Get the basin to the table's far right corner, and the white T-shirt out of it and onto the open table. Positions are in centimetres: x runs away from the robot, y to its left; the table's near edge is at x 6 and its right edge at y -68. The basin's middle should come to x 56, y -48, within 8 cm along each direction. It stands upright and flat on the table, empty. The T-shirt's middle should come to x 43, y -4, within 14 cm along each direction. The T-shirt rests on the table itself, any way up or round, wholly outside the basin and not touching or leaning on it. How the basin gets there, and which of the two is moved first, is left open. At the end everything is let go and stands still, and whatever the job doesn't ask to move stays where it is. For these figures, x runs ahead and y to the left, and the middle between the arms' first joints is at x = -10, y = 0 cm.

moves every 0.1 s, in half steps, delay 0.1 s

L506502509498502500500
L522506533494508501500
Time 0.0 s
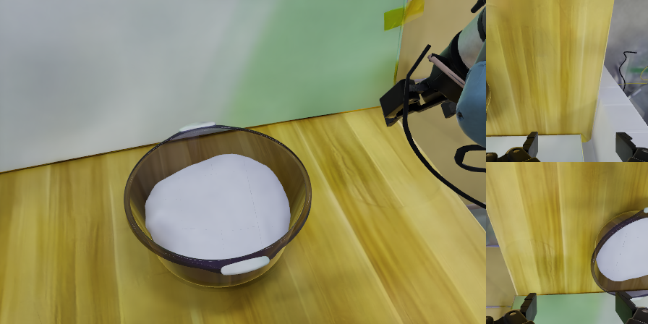C544 R559608386488588546403498478087 L379610340485588545404497473087

L547514571490518500500
L581526614482530500500
L620544655475542501500
L661566690469554502500
L638558655475544503500
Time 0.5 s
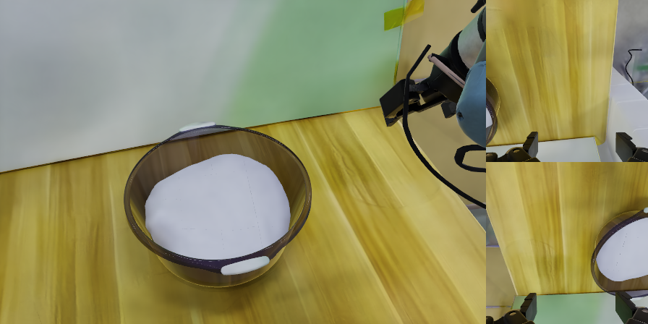C544 R559608386488588546403498478087 L388613352490591540401496484087

L668580669473550503500
L701604676469556504500
L667588640475546503500
L703616645471552504500
L655590603479538502500
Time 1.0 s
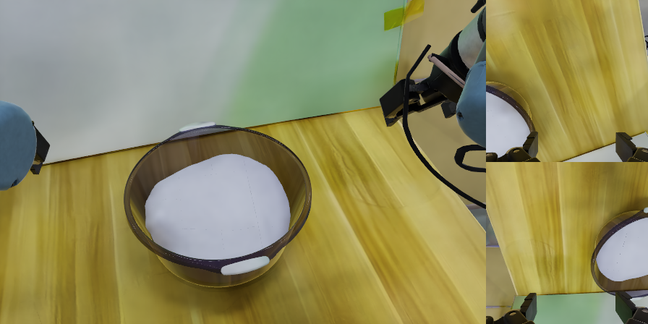C544 R559608386488588546403498478087 L413625378497596528401494512087

L692618610475544503500
L723646608471550504500
L685622584477542503500
L706646579474546505500
L710656563474546505500
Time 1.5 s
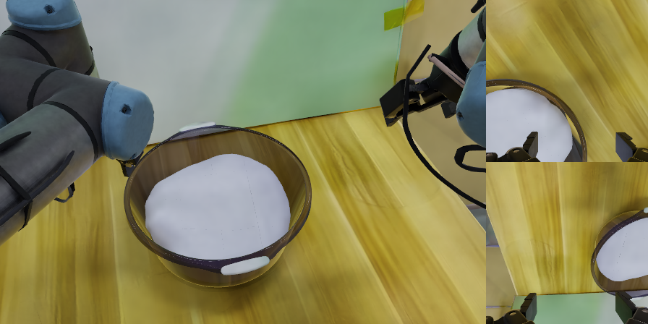C544 R559608386488588546403498478087 L439641393500599516406495533087

L664626546481536504500
L662628535481534504500
L642616525483530503500
L617596516485524503500
L584568511489518502500
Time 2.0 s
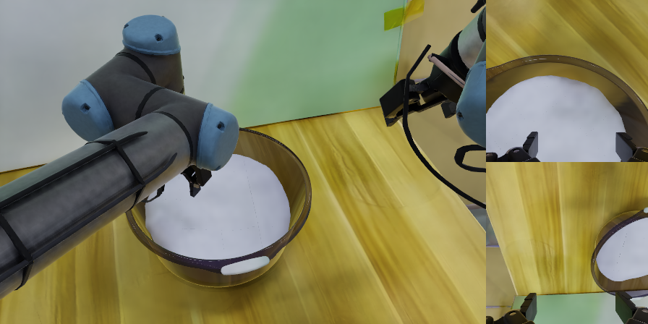C544 R559608386488588546403498478087 L468663401500600503415498553087

L552542506494510501500
L528522504498506500500
L514512501
L506506501
L504504501
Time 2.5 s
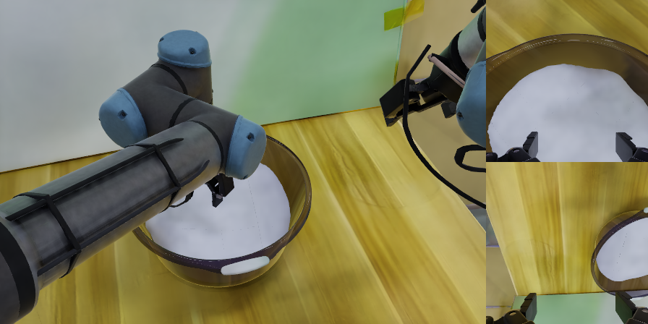C544 R559608386488588546403498478087 L476669402500600500419499558087

hold
hold
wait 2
R499504506498500502500
R497516524493498505500
R493538554484498509500
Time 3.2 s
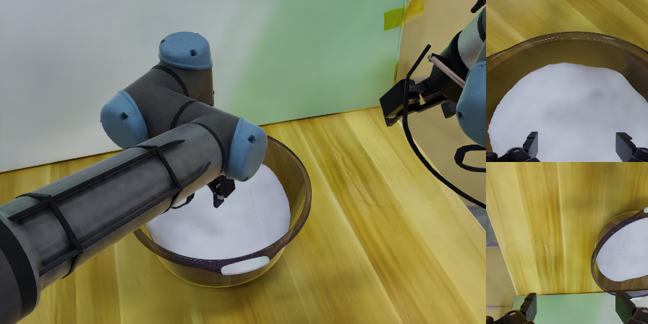C544 R559608386488588546403498478087 L476670402500600500419500559087

R484566587475496511500
R472600617465494513500
R451636641456492514500
R428672655450492514500
R401704655447490510500
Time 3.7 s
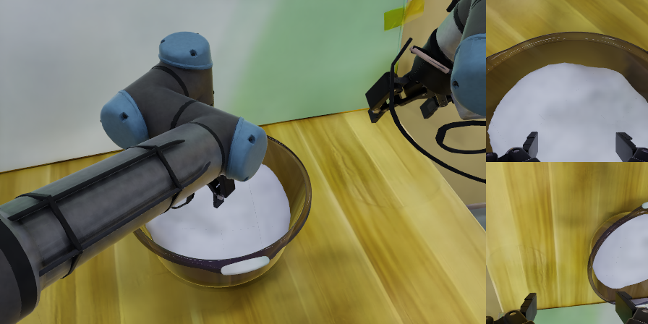C544 R556619399481593533404489476087 L476670402500600500419500559087

R415668617458492506500
R401682606458492504500
R392690590459492500500
R384698579460492498500
R387688563462492494500
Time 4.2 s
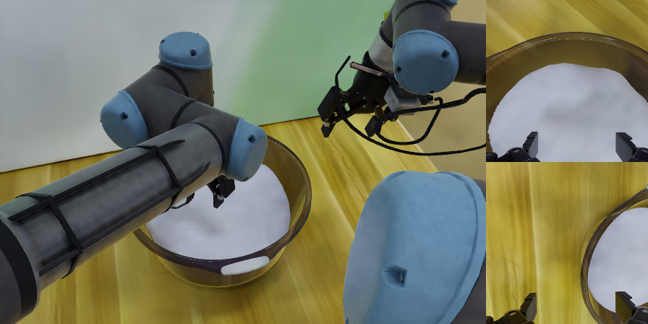C544 R543646418477597509405479476087 L476670402500600500419500559087

R407652544471494494500
R437604528480496496500
R462562515490498498500
R480532508
R491516504
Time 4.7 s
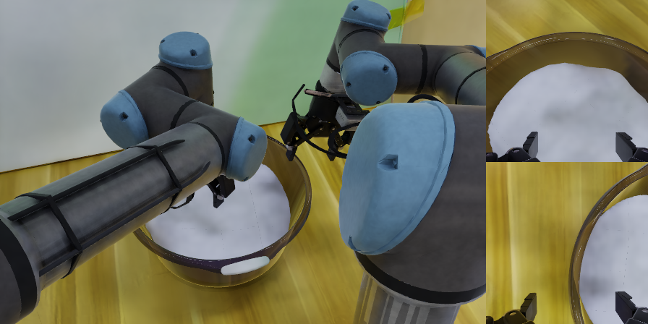C544 R530667425478598495406478476087 L476670402500600500419500559087

R495508503
R498504502
hold
hold
hold
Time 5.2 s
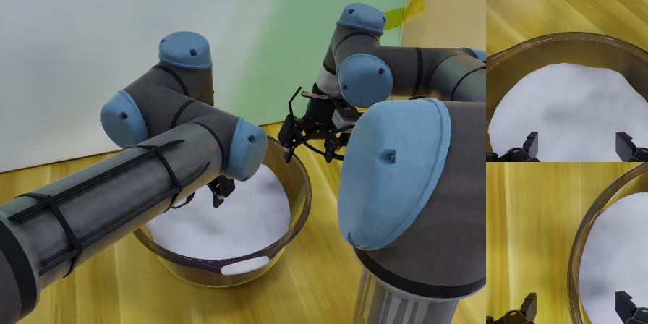C544 R529669425478598494406478476087 L476670402500600500419500559087

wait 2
R498510498500500500470 L500510502500500500460
R496520497500500500470 L499520504500498500460
R495526495500500500470 L499528504500498500460
R493532494 L497534504
R493532494500500500479 L497536504498498502475
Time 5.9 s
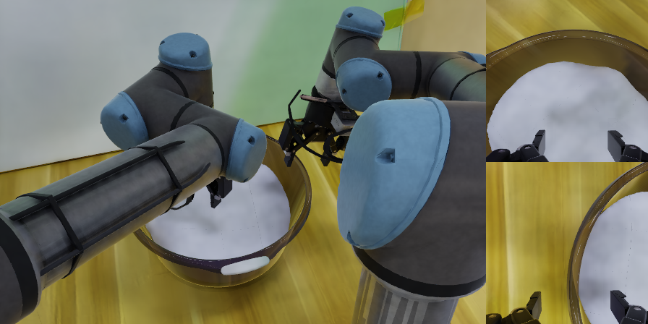C544 R529670425478598494406478476071 L477671403500600501419500558066

R495530497500500500494 L497534504498498502489
R495526497 L500530502
R495522497 L500528502
R495520497 L500526502
R496520497 L500526502
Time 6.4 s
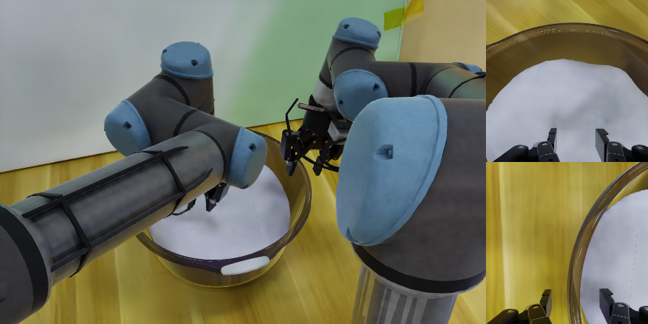C544 R528675424479598494405478476057 L476675403500600500418500558047

R496518497 L498524502
R496518499 L498522502
R496516499 L498522500
R496514499 L498520500
R496512499 L498518500
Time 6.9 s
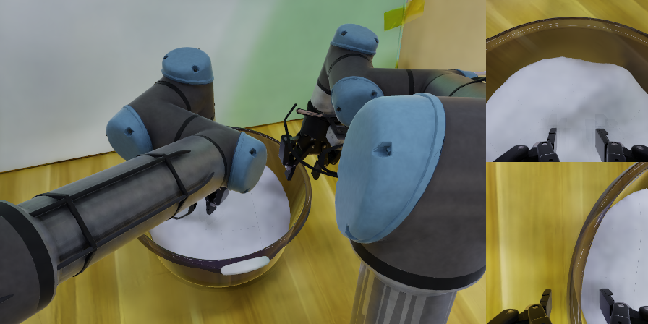C544 R528677424479598494405478476057 L476678404500600500418500557047

R496512497 L498516500
R498510498 L498516500
R498510498 L500514500
R498510500 L500514500
R498508500 L500514500
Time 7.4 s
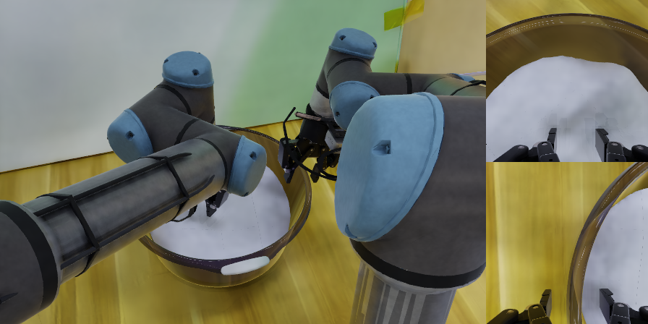C544 R527679423479598494405478476057 L476679404500600500418500557047

R498508500 L498514500
R498508500 L498514500
R498508500 L498514500
R498508500 L498514500
R498508500 L498514500
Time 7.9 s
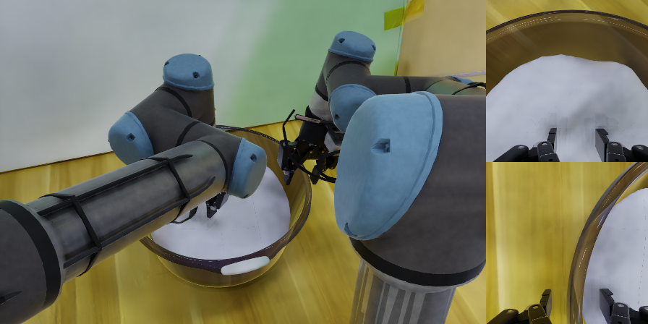C544 R527680423479598494405478476057 L476681404500600500418500557047

R498508500 L498514500
R498508500 L498512500
R498506500 L498510500
L498508500
L498508498
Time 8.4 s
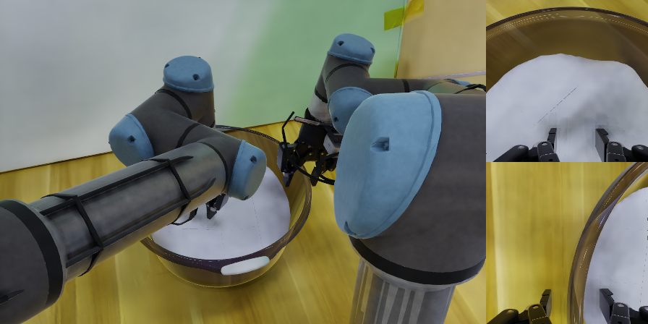C544 R527682423479598494405478476057 L476682405500600500418500557047

L500506498
L500506498
L500504498
hold
hold
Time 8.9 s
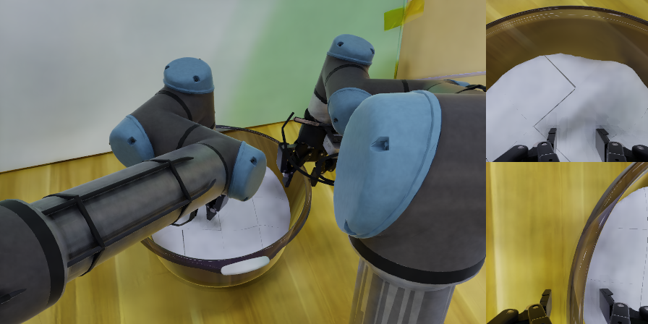C544 R527682423479598494405478476057 L476682405499600500418499557048

hold
R500498500500500500460 L500500500500498500460
R500498500500500500460 L500500500500498500460
R500498500500500500460 L500500500500498500460
hold
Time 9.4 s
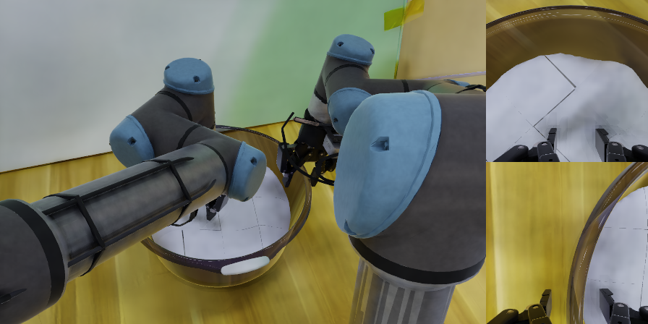C544 R527682423478597494406478476053 L476683405499600500418499557040

R500498500500500500460 L500500498500500500466
R500498500500500500466 L500500498500500500480
R500498500500500500481 L500498498500500500491
R500500500500500500483 L502498500500500500491
R500500500500500500484 L502498500500500500491
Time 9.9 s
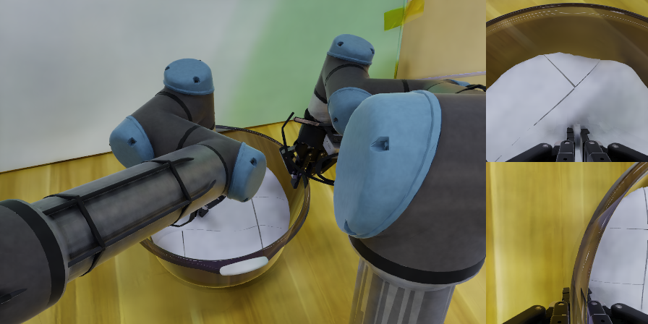C544 R527682423478597494405478476016 L476683404499600500418499557009

R500500500500500500484
R500500500500500500484
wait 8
L502484502
L504444509
L505380515
L505308515
L498244508
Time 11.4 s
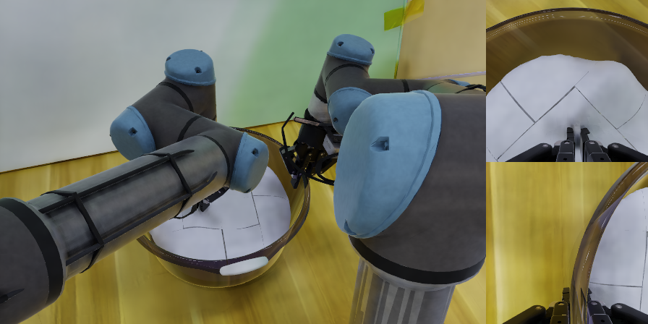C544 R527682423478597494405478476016 L477677405499600500418499557009

L495284503
L484254487
L474240468
L476292469
L466284456
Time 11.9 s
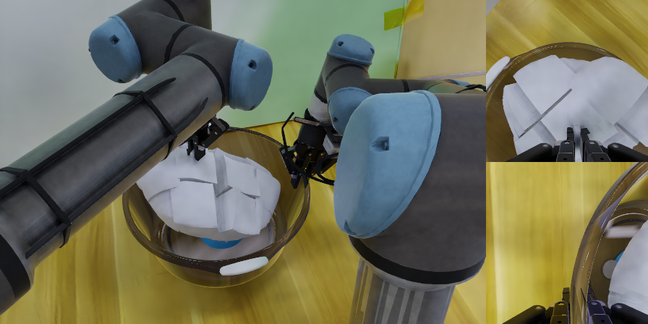C544 R527682423478597494405478476016 L476642405499600500418499557009

L463304450
L465336452
L473382462
L483428474
L489460485
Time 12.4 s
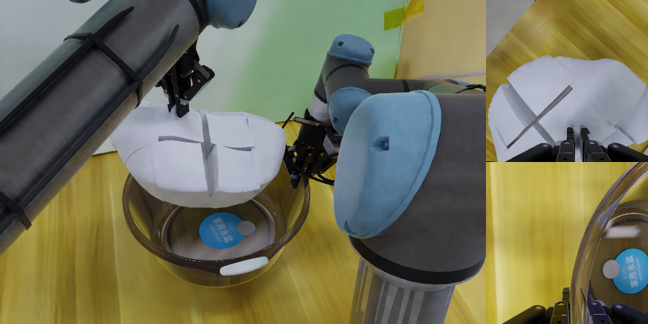C544 R527682423478597494405478476016 L472615399499600500418499557009

L493480493
L496490497
L496494497
L498496500
hold
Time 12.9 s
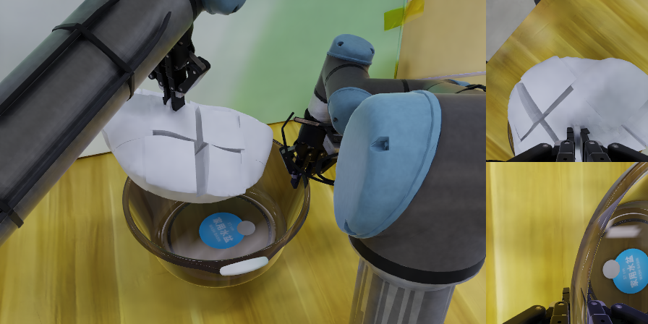C544 R527682423478597494405478476016 L471611398499600500418499557009

hold
hold
hold
R511500506 L500502500
R522498513 L498502500
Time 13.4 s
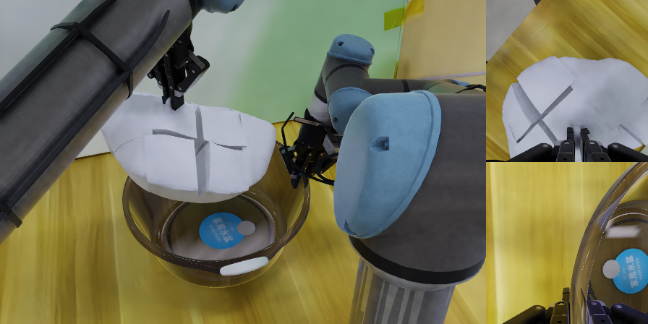C544 R527682423478597494405478476016 L471611398499600500418499557009

R531498517 L496502499
R539498520 L494502499
R543500521 L494502499
R544500523 L495500497
R546500524 L495500497
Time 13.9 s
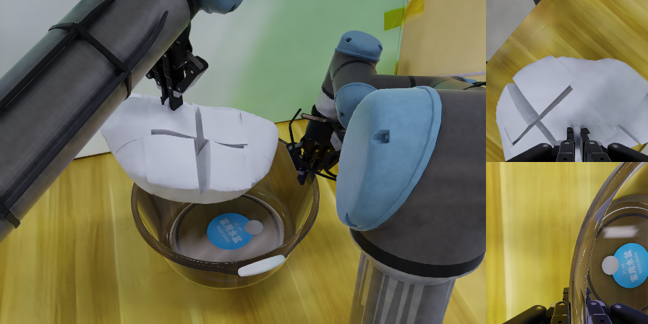C544 R531681425478597494406478476014 L470611398499600500418499557009

R539500520 L495500497
R539500520 L492500498
R539502520 L490500498
R541502521 L488500498
R545502521 L486500497
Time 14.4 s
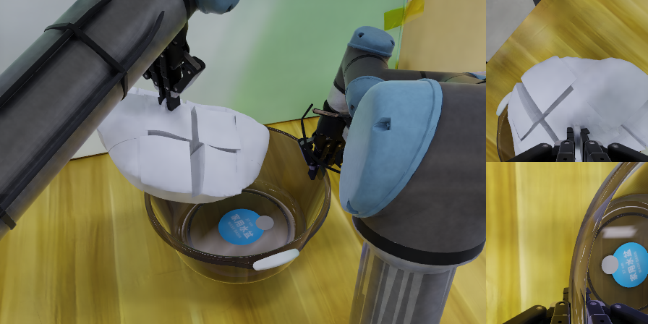C544 R537681429478597494406478476014 L469611397499600500418499557009

R544502523 L487502495
R546502524 L487502495
R546502524 L485502495
R539502518 L488500498
R539502518 L486500497
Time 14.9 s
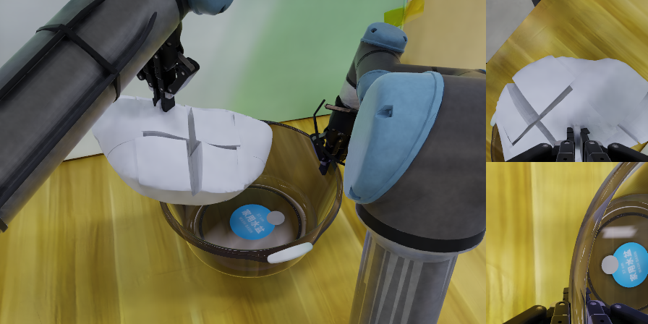C544 R543681432478597494406478476014 L467611397499600500418499557009

R539502518 L486500497
R541502521 L486500497
R542502523 L487500495
R544502523 L487500495
R546502524 L485502495
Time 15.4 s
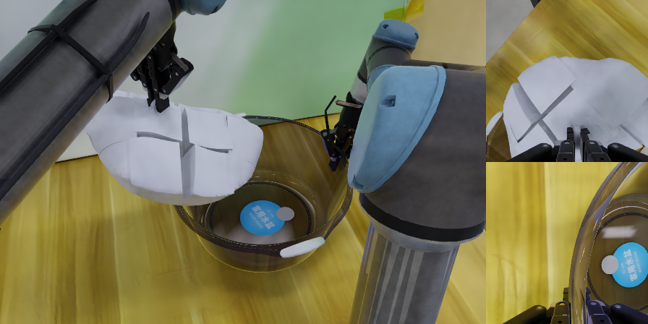C544 R549681435478597494406478476014 L465611396499600500418499557009

R546502524 L485502495
R539502518 L486502497
R539502518 L488506498
R539502518 L490510498
R541502521 L490512498
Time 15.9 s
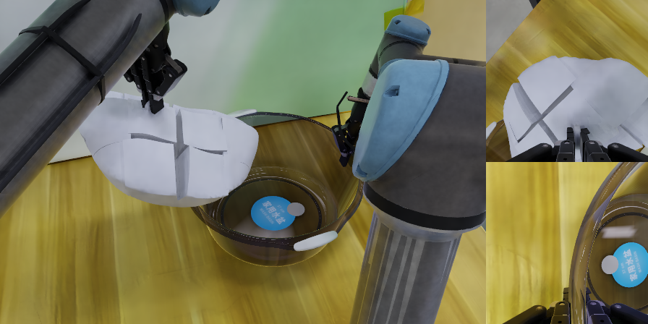C544 R555681438478597494406478476014 L463611396499600500418499557009

R544502523 L490516498
R544502523 L491516496
R546502524 L491518496
R546504524 L491518496
R539504518 L492516498
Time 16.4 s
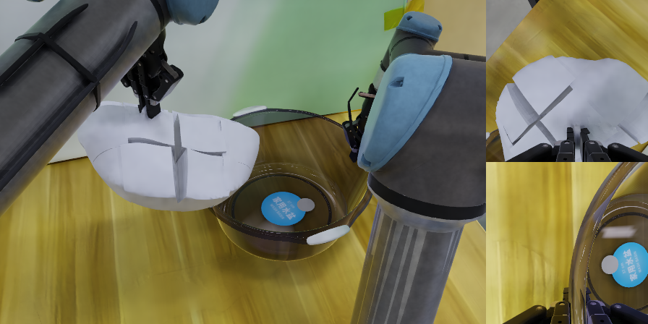C544 R561681442478597494406478476014 L461613396499600500418499557009

R539504518 L494524499
R539502518 L498530500
R541502521 L498538500
R543502521 L500544500
R544502523 L500546500
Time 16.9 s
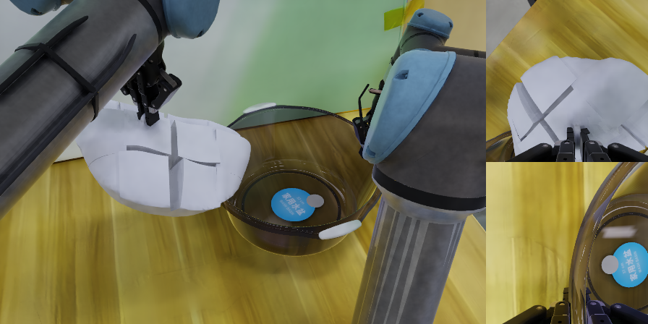C544 R567681445478597494406478476014 L461617395499600500418499557009

R546502524 L500548500
R546502524 L500548500
R539502518 L500540500
R539504518 L498542500
R539504518 L498542500
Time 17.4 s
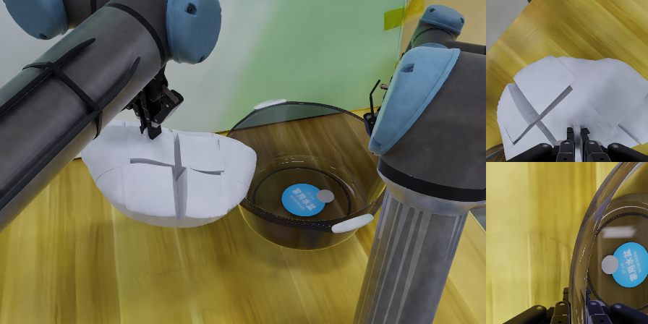C544 R573681448478597494406478476014 L461624395499600500418499557009

R541504521 L498546500
R545502521 L500548498
R545502521 L500550498
R547502522 L500550498
R546502524 L500550500
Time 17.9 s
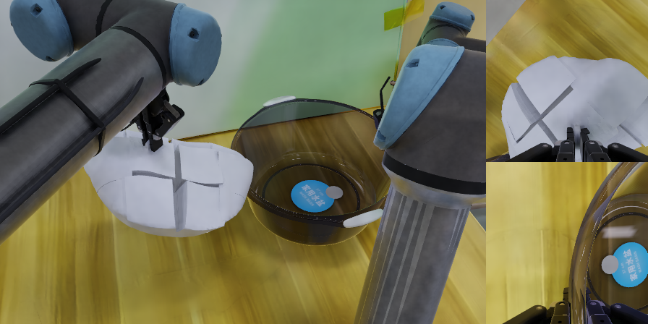C544 R579681452478597494406478476014 L461631395499600500418499557009

R539504518 L500542500
R539504520 L500542500
R539504518 L500542500
R541502521 L500546500
R543502521 L500548500
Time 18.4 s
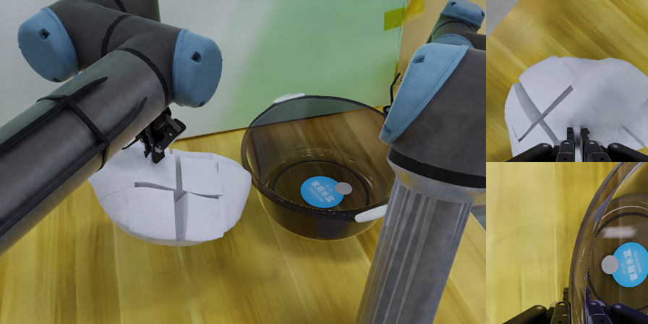C544 R585681455478597494406478476014 L461637395499600500418499557009

R545502521 L500550500
R547502522 L500552500
R547504522 L500554500
R539504518 L500544500
R539504518 L500544500
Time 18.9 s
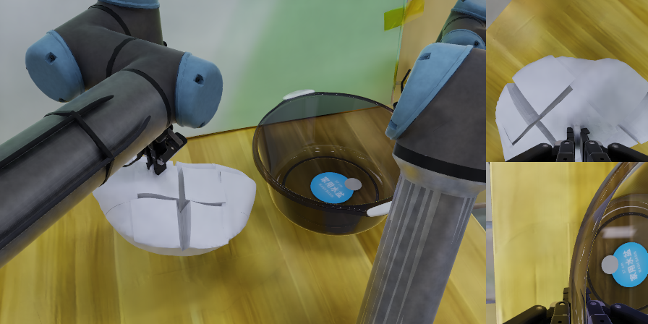C544 R591681458478597494406478476014 L461644395499600500418499557009

R539504520 L500546500
R541504521 L500548500
R545504521 L500552500
R545504521 L500552500
R547504522 L500554500
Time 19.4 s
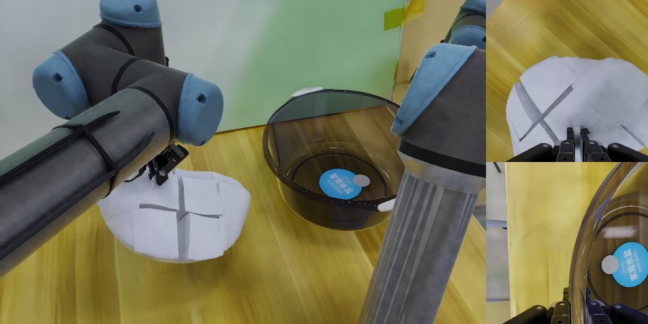C544 R597681461478597494406478476014 L461651395499600500418499557009

R547504522 L500554500
R539504518 L500544498
R534504515 L500544498
R530504514 L500546498
R528506514 L500548500
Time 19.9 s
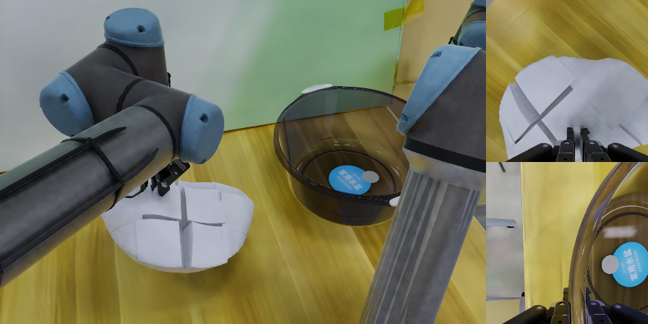C544 R602681464478597494406478476014 L460657395499600500418499557009

R528506514 L500552500
R528506514 L500552500
R528504512 L500552500
R528504512 L500552500
R525504509 L500546498
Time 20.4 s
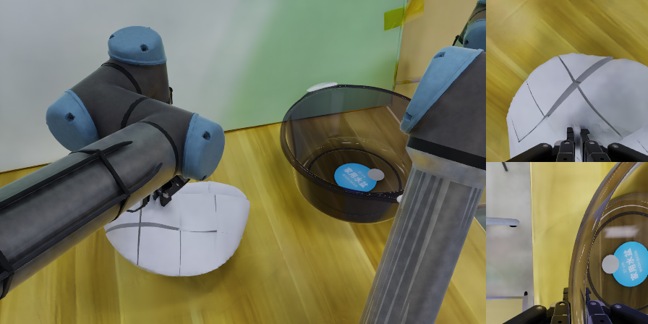C544 R607681467478597494406478476014 L461665395499600500418499557009

R519504506 L500544498
R513504505 L500540498
R508504502 L500538498
R506504501 L500536500
R504504499 L500532500
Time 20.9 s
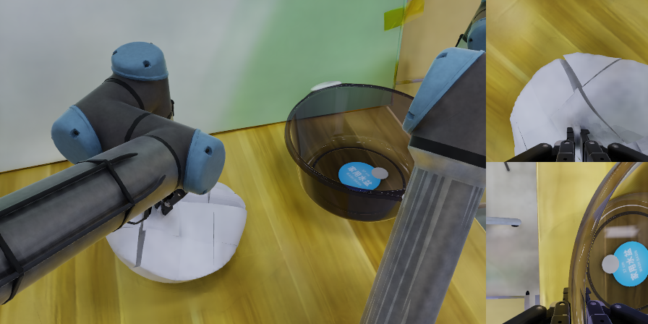C544 R609681468478597494406478476014 L460670395499600500418499557009

R504504499 L500530500
R502504498 L500528498
L500526498
L500524498
L500522498
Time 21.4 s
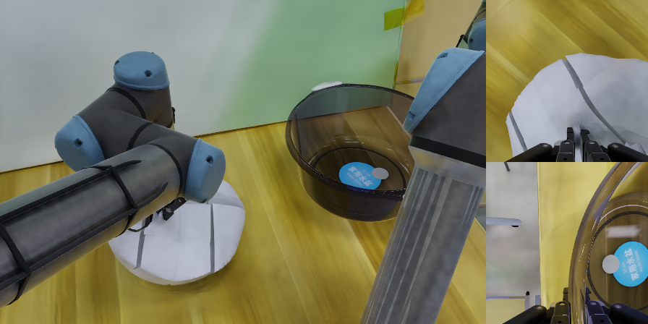C544 R609682468478597494406478476014 L461674395500600500418499557009

L500520498
L500518500
L500518500
L500516500
L500514498
